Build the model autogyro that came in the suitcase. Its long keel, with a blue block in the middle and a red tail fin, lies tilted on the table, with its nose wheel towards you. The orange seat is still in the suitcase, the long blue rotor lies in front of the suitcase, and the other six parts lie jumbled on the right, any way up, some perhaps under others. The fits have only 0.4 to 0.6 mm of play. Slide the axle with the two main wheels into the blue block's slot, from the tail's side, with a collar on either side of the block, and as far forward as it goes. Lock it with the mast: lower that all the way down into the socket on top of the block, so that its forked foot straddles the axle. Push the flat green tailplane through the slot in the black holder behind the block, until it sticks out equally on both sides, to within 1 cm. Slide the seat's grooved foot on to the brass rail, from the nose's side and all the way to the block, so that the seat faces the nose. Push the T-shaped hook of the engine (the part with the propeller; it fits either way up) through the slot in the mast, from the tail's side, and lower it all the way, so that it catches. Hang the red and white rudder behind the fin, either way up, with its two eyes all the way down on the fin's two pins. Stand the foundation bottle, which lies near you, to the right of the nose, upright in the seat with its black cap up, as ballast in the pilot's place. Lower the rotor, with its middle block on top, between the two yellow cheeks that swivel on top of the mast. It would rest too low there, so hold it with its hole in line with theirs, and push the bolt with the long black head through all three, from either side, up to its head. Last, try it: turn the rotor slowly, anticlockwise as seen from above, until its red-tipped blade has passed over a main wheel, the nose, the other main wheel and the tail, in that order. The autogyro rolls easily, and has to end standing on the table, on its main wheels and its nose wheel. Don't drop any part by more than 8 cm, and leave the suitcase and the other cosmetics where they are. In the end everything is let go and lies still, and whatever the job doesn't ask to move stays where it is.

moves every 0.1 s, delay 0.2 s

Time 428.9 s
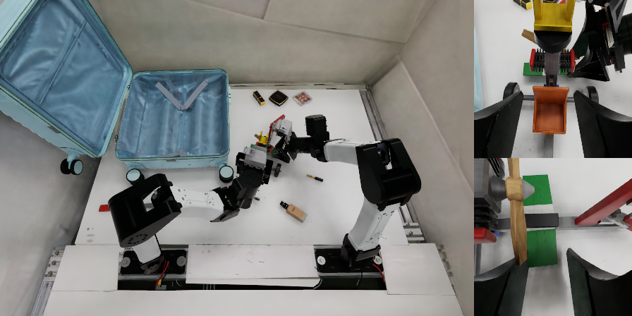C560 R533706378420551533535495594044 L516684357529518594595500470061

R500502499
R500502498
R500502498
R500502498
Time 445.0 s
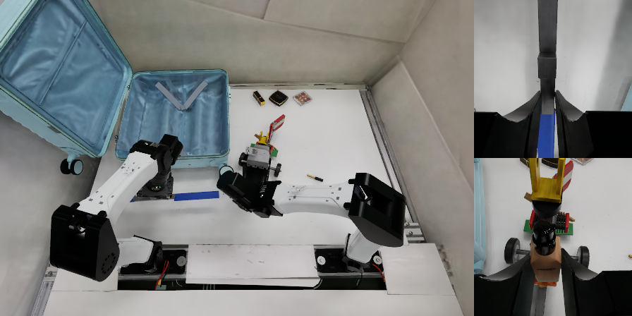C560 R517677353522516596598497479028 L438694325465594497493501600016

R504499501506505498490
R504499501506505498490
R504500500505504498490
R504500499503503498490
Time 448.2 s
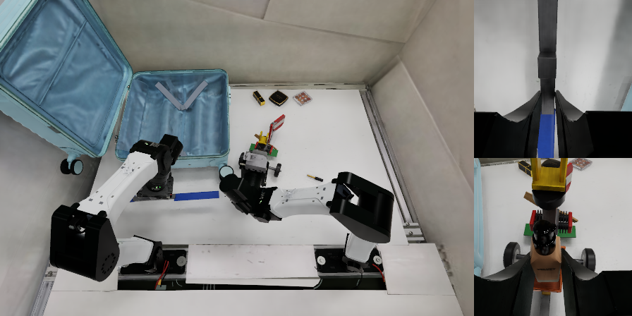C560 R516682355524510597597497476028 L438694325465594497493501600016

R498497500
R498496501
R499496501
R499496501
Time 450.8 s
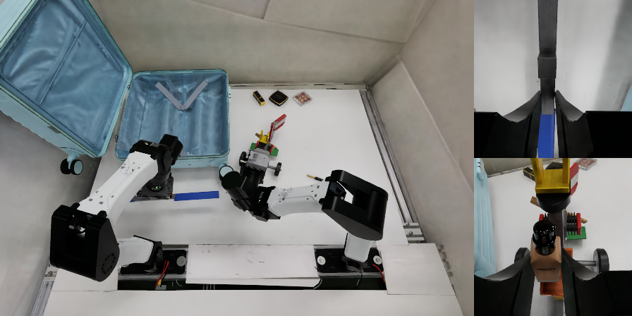C560 R515682358525507596596508474028 L438694325465594497493501600016

R506519498495499491490
R506519498495498490490
R505518498494498490490
R505518498494498489490
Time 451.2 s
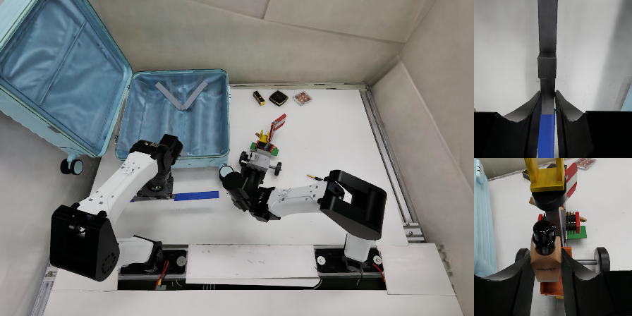C560 R515682358526506596596511473028 L438694325465594497493501600016

R505518498494498489490
R505518498494498489490
R505518498494498489490
R505518498494498489490
R505518498494498489490
R505518498494498489490
R505518498494498489490
R505517498494498489490
R505514498494498489490
R505510498494498489490
R504506497494498489490
R503502496494497489490
R503500496495498490490
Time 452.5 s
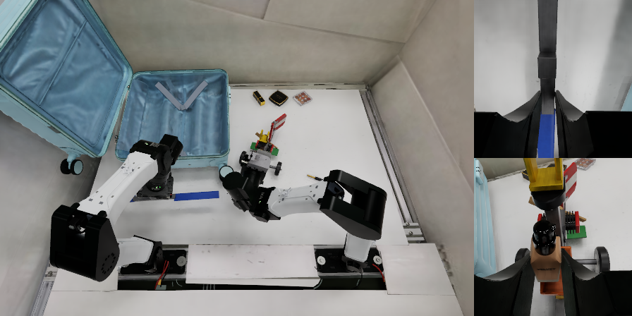C560 R515682358527506596596511473028 L438694325465594497493501600016

R503497496495498491490
R501497497496498492490
R499495498496498494490
R495487500500500500490
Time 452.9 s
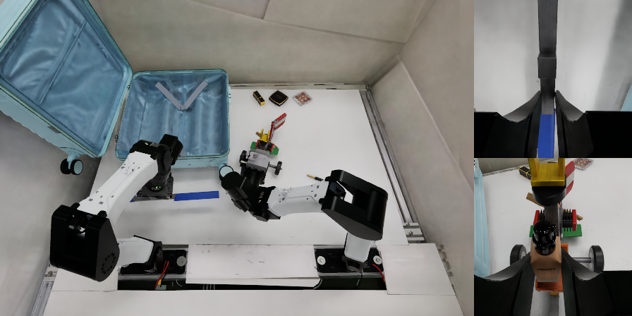C560 R517684357526509596597498474028 L438694325465594497493501600016

R494483501501501503490
R493480502503502504490
R493479502503502505490
R493479502504502505490
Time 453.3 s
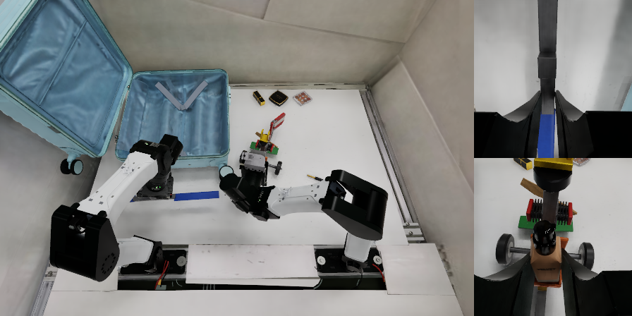C560 R517686357525511596597491476028 L438694325465594497493501600016

R493479502504503505490
R493479502504503506490
R493479502504503506490
R494479502505503508490
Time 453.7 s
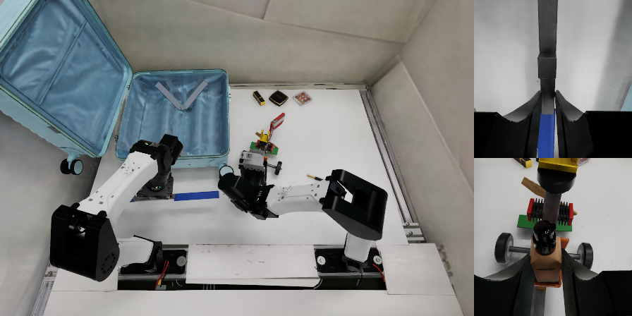C560 R517686357526512596596488476028 L438694325465594497493501600016

R494479502506502508490
R495480502506502508490
R496482502505502507490
R498484502504502506490
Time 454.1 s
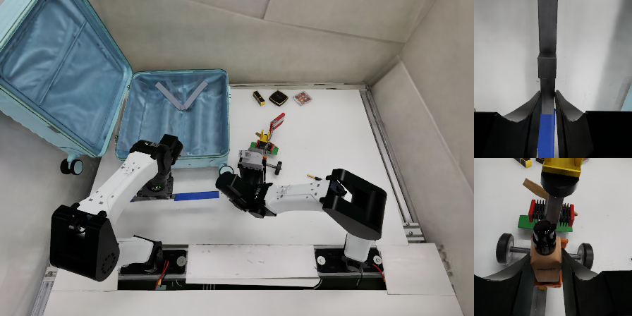C560 R516685357526512596596490475028 L438694325465594497493501600016

R499486501503502505490
R500490500502501503490
R501494499
R501497500
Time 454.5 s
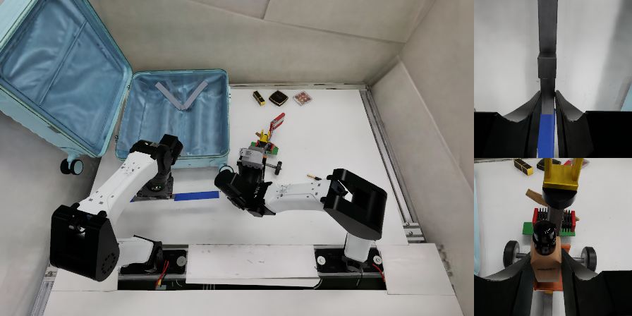C560 R516682358528510596596494473028 L438694325465594497493501600016

hold
hold
R500502499
R500502500
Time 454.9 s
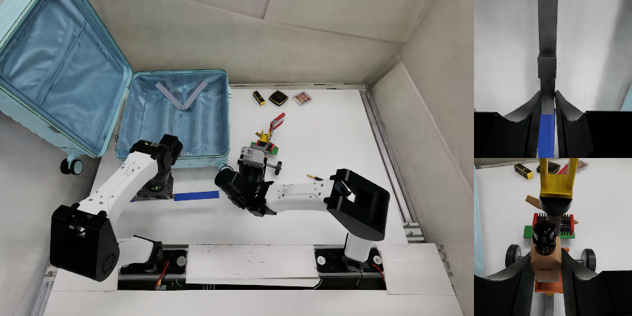C560 R516680358528510596596496472028 L438694325465594497493501600016

hold
hold
hold
R499502499
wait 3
R502502501500500501490
R504502501
R505503501500500502490
R505503500501499503490
R505502500501499504490
R505502500501499504490
R502501500500498504490
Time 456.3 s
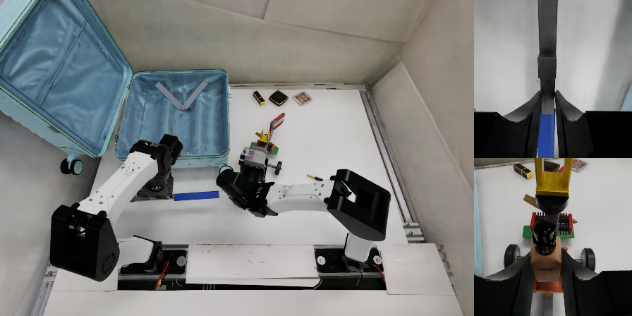C560 R517681358528509596596497472028 L438694325465594497493501600016

R500501500500498503490
hold
R499502501
R500503500
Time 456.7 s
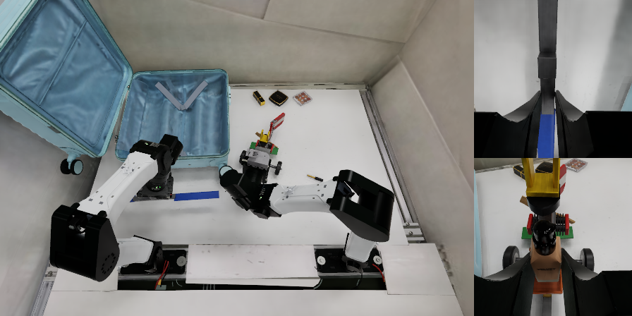C560 R518681357528509596596501472028 L438694325465594497493501600016

R500503500
R500503500
hold
hold
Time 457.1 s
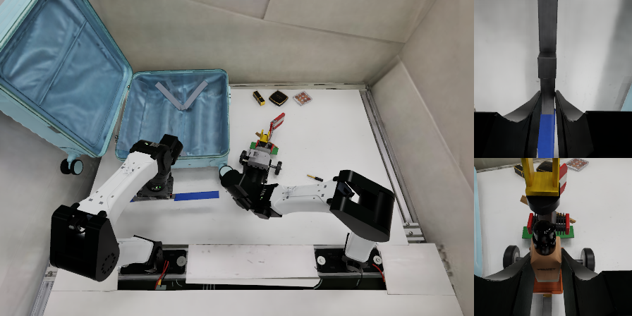C560 R518681358527509596596501473028 L438694325465594497493501600016

hold
hold
R500501500
R500502500
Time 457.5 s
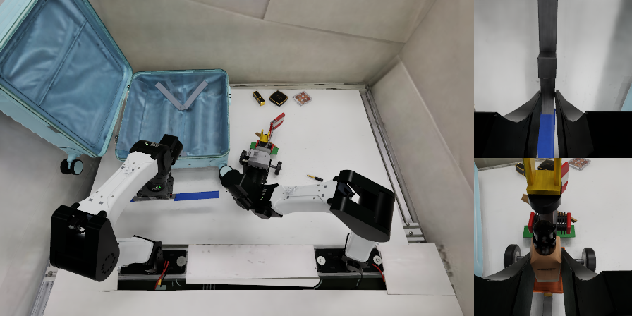C560 R518681358526510596596501474028 L438694325465594497493501600016

R500503500
R500504500
R500505500
R500506500
R500507500
R500508501
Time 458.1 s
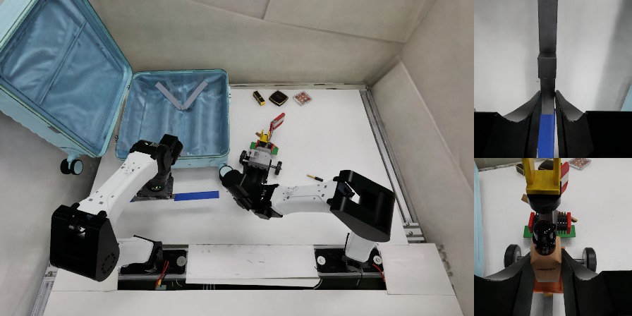C560 R518681358526510596596502474028 L438694325465594497493501600016

R500509501
R500509501
R499509500
R499509500
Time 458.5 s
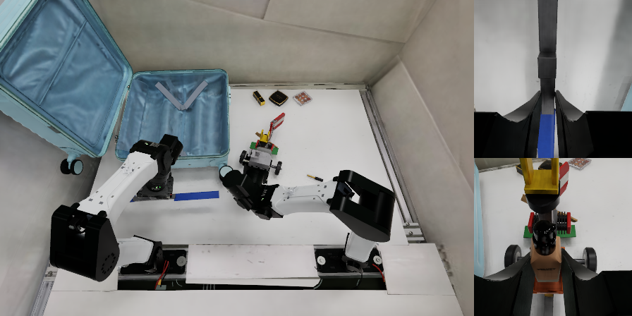C560 R518681358526509596596503474028 L438694325465594497493501600016

R499509500499500497490
R499509500499500497490
R499510500499500497490
R499510500499500497490
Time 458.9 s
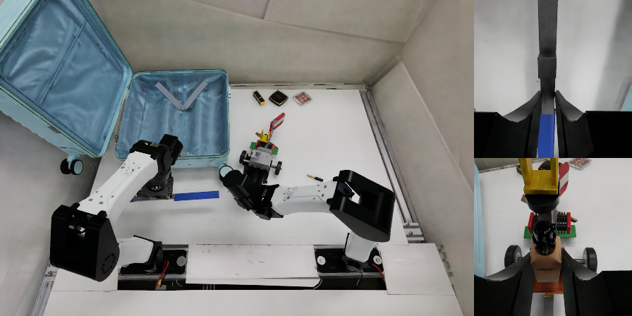C560 R518681358526509596596503474028 L438694325465594497493501600016

R500509500499500497490
R500505500
hold
hold
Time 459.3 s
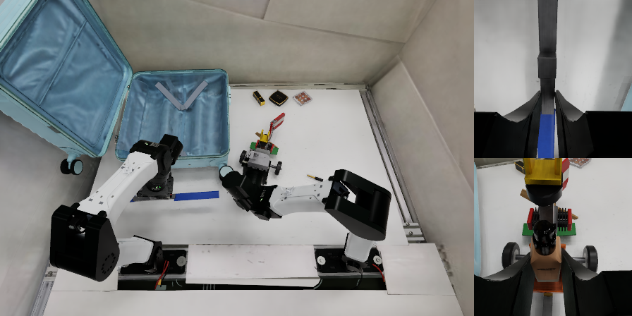C560 R518684358526510596596500474028 L438694325465594497493501600016

hold
R501501500
R501502501
R501504501
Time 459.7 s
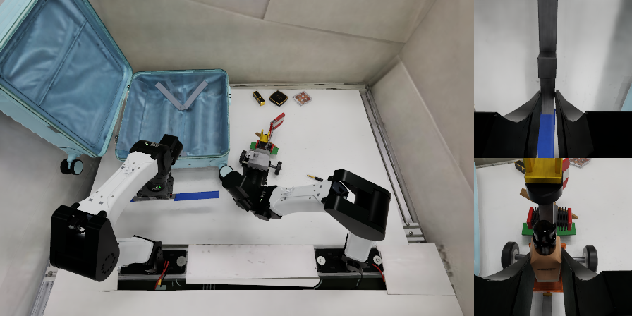C560 R518684358526510596596501474028 L438694325465594497493501600016

R501505501
R501505501
R501504502
R501504502
